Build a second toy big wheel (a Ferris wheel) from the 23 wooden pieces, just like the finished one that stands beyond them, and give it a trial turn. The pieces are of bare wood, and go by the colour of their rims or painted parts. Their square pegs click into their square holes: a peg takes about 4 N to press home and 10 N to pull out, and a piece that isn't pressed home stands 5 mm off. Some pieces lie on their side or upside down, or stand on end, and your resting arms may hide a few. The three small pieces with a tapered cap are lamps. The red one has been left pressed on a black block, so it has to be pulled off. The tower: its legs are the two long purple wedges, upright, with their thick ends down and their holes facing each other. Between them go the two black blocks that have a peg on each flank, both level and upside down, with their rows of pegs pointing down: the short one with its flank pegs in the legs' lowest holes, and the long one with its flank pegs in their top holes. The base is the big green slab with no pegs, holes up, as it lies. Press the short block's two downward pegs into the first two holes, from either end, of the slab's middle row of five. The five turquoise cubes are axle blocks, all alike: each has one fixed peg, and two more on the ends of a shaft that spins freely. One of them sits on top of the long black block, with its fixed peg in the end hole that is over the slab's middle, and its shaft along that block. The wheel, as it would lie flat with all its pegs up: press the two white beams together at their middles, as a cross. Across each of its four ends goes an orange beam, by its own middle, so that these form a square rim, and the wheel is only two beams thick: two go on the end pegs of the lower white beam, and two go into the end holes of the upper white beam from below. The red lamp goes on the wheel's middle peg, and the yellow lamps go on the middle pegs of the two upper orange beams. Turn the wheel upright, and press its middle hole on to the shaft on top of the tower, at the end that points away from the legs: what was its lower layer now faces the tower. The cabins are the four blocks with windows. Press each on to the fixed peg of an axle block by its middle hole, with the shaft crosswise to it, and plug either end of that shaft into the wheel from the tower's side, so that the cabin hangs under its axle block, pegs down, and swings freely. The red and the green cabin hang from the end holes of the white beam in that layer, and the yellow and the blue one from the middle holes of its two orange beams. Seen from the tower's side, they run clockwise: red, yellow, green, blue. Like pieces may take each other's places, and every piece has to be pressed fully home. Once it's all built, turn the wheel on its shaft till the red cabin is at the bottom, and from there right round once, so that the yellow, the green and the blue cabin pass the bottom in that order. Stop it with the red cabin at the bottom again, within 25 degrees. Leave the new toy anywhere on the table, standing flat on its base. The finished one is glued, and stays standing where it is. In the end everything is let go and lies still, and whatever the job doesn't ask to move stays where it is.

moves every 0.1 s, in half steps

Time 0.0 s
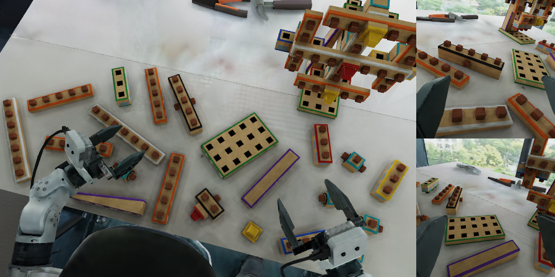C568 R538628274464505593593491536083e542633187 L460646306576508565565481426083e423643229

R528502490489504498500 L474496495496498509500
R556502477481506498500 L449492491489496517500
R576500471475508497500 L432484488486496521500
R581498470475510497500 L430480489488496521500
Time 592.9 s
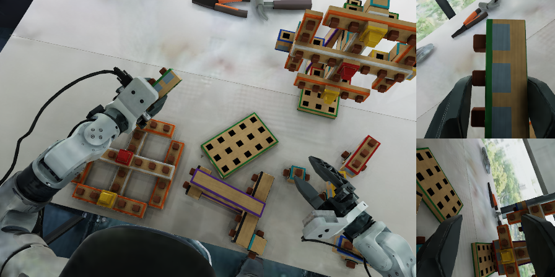C568 R542638287439514578523409534055e566616211 L475633328552536578565542437043e419625262

R466502501519474465500 L523468476525538509490
R466502501519474465500 L523474476526538508490
R466500501519474465500 L523480476526538508490
R466500501519474465500 L522486479526538508490
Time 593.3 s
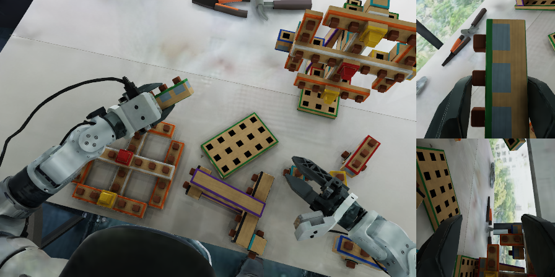C568 R537638288431520569498403525055e566618215 L480631322569530567546554429043e416623260

R464498502519472467500 L518494480525536509490
R462498502519472467500 L518500480525536511490
R464500502519472467500 L516502480525536511490
R464500502521474465500 L516504478525536511490
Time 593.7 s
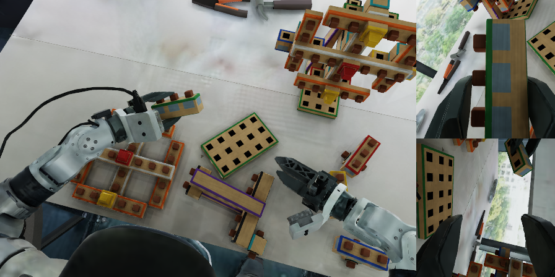C568 R531638289425528560475404512055e566618219 L485633317581527552524566429043e416623259

R464498502521474465500 L518506478525538511490
R462496502521472465500 L520506477525538511490
R462498502521472467500 L520506479525538511490
R464502502519472465500 L518508478523536509490
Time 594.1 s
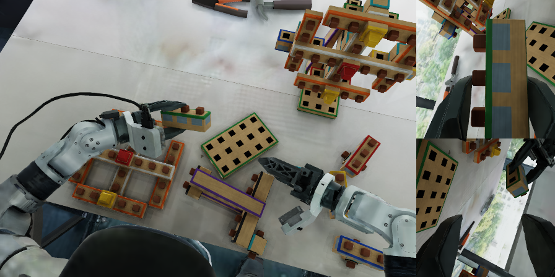C568 R525637289423537551454411495055e565618224 L489635312590527534502576435043e418624261

R463504500519474465500 L518508478523536509490
R464502502519474465500 L518510478523536509490
R463502500519472465500 L518510478523536509490
R464500502519472465500 L518510478523536509490
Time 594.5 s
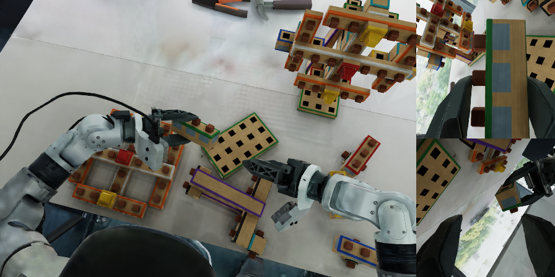C568 R519637290424548544439424477055e565617230 L494638306594530515482584448043e422626265

R463504500519472465500 L518510478523536509490
R466504501517476467500 L514510480521534510490
R471504500514478472500 L511508483516528509490
R476502501513482477500 L508506488513522505490
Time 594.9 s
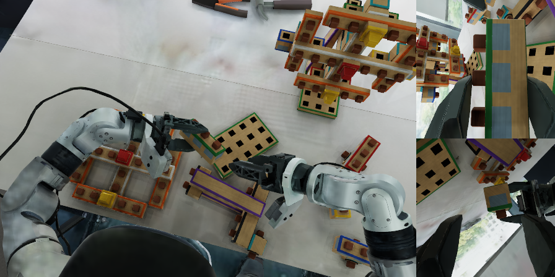C568 R514637291427556539432438462055e564616235 L497640302594535499467587463043e426626269

R484502500509488486500 L503500497508512500490
R486500501508490488500 L504498499506508501490
R484496503508490488500 L504496499506508501490
R482496504509488486500 L507494496508512500490
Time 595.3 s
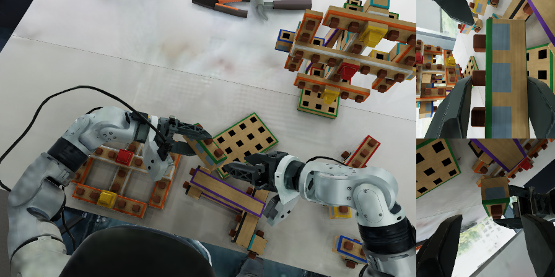C568 R512637291430561537429446455055e563615238 L499642299592538491461588472043e429626271

R482498502509488486500 L508496498508512500490
R484498502509488486500 L508496498508512500490
R488498501508490490500 L503494503504506499490
R492498500505494495500 L499492506
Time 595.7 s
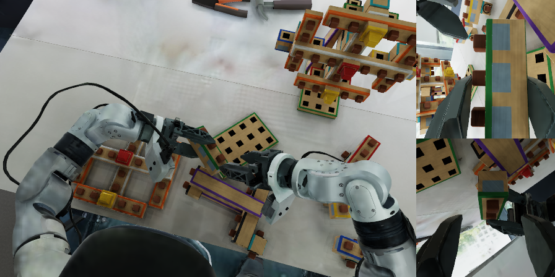C568 R510638291433565535428453449055e562614240 L500643298590541486456587479043e431625273

R494496501 L500490508
R492494502 L502486508501496494490
R492494502 L502486508501496494490
R492494502 L500486508501496494490
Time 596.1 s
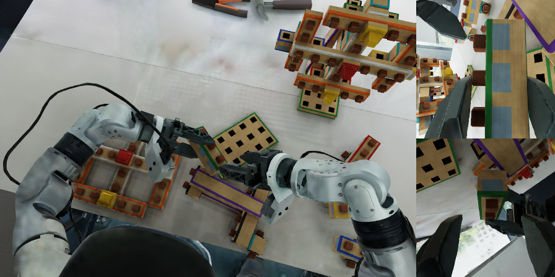C568 R510638291433565535428453448055e562614240 L500644297590541486456587479043e431625273

R494496501 L500486508499496496490
R496496501 L501490506
L501494504
hold
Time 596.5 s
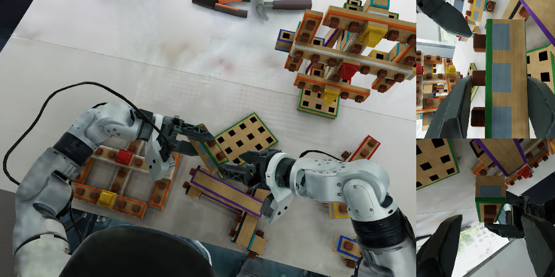C568 R510637291433565535428454447055e562614241 L500642298591540487458588478043e431625273

hold
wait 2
R488514509
R479526517498502500500
R480532521
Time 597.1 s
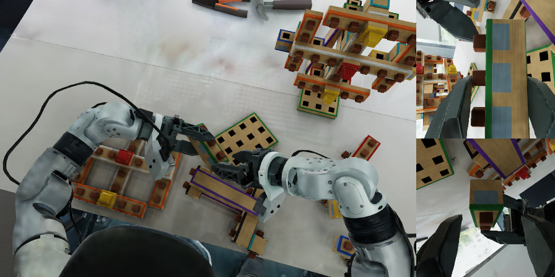C568 R506639292431564534430453447055e560616242 L500642299591540487458588478043e431625273

R490528521
R491524516
R493520514
R492516510
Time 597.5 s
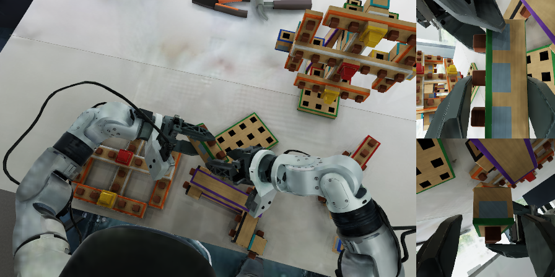C568 R504643294432565535429453448055e558618244 L500642299591540487458588478043e431625273

R492514510
R492514510
R494514510
R496512509
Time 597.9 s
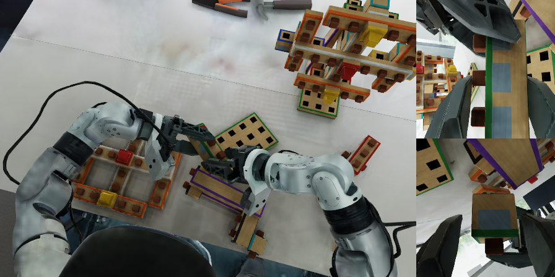C568 R502645295432565534429453448055e557620245 L500642299591540487458588478043e431625273

R499508506
R501504506
R503502503500500498460
R502502502500500498460
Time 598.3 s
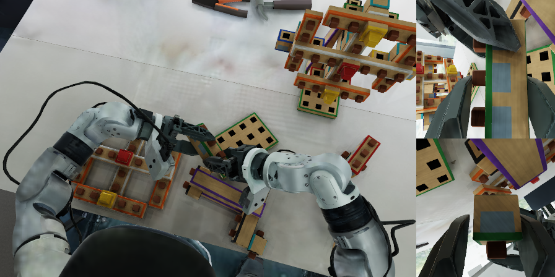C568 R501645296432565535429453448037e556620246 L500642299591540487458588478043e431625273

R502502502500500498460
R504504501500500498469
R504504501500500498469
R502504500500500498469
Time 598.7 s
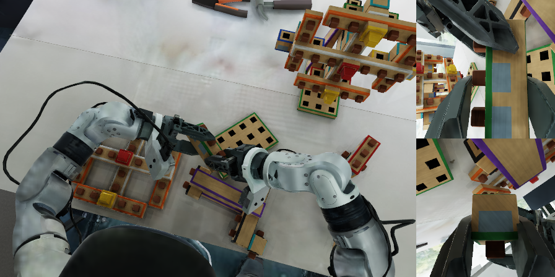C568 R501645296432565534429453448031e556620246 L500642299591540487458588477043e431625273

hold
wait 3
L500500498502500498525
L500500500502500498525
L498500500500500500521
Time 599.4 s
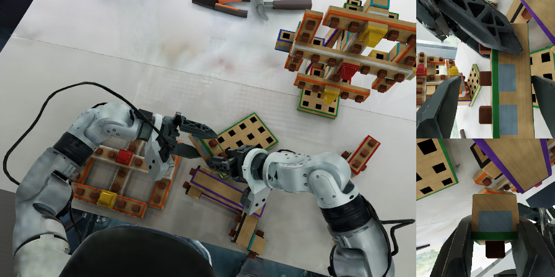C568 R502647296434567534427455448031e556620246 L500641298591539487459589479065e431625273

R496492501 L498504502
R496492501 L498504502
R498494502
R498494502
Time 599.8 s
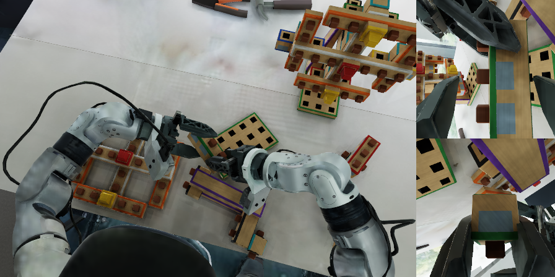C568 R502646296433566534428454448031e556620246 L500642299591539487459588478067e431625273

R498496502
hold
L486494501
L472488504
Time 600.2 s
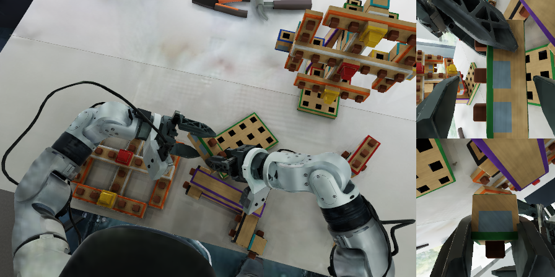C568 R502646296433566534428453448031e556620246 L498642299591540487458588478067e431625273

L474488504
L478488503
L480488502
L478488503
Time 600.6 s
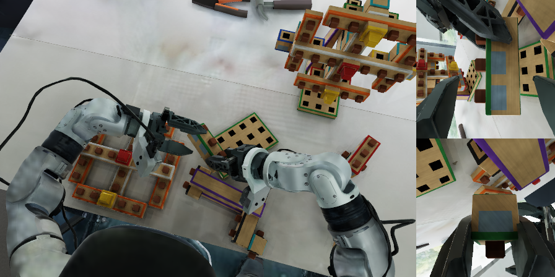C568 R502646296433566534428454448031e556620246 L494640299591540487458588478067e429623272

L482490502
L482492502
L484492502
L484492502
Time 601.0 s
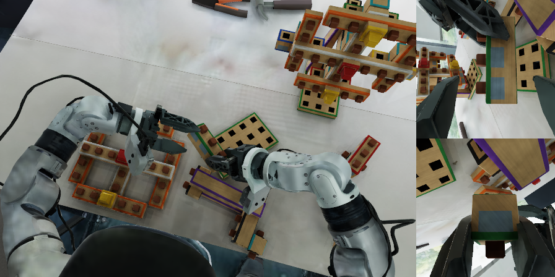C568 R502646296433566534428454448031e556620246 L491638300591539487459588478067e427622272

L484494502
L490496502
L494498501
hold
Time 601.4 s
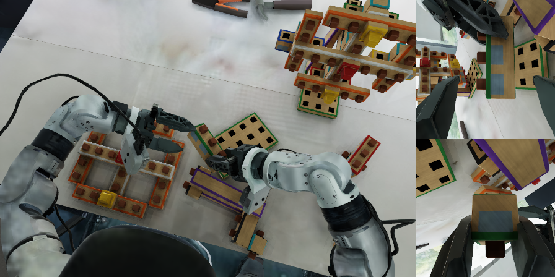C568 R502646296433566534428454448031e556620246 L490638300591539487459588478067e427621272

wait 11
L500498502500498498500e500502500
L502492508499494494500e500502498
L501482514493488489500e497506495
L503470522490482482500e494508491
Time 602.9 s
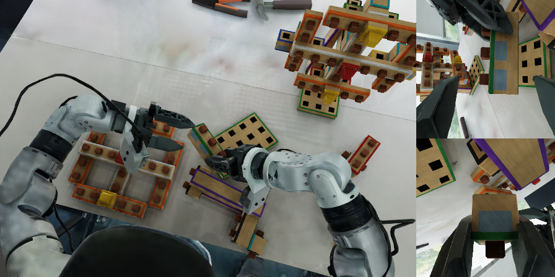C568 R502646296433566534428454448031e556620246 L489637301592537489461589475067e426621271

L501460531486474474500e491512488
L495452540483468471500e488512482
L486444546479464468500e485514481
L477440554475460462500e483514477
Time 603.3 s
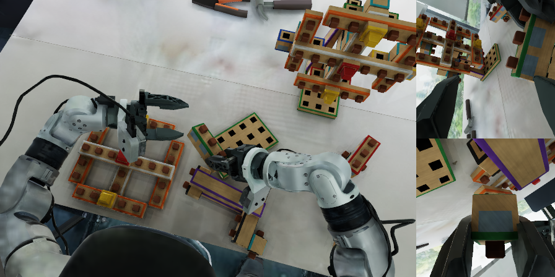C568 R502646296433566534428454448031e556620246 L488629308598520505484589458067e424624268

L466438559473456461500e482514473
L452440562471452459500e479514470
L440442560466452458500e479514468
L429448559464452459500e478512466
